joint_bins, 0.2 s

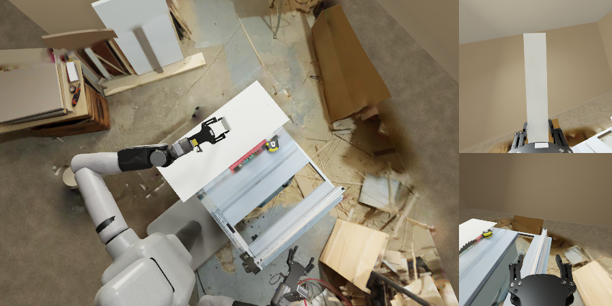R joints -3 10 34 -125 -1 47 50, 469 -327 213, 93 25 -25, 26 -97 0, 70. L joints -5 74 9 -125 -59 4 22, 527 272 373, 97 -21 14, -17 -96 -23, 46. Camera 410 89 1201, 9 10 -99, 78 -63 0

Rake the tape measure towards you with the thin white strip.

128 128 128 128 128 128 128 255 110 112 144 130 140 139 133 0
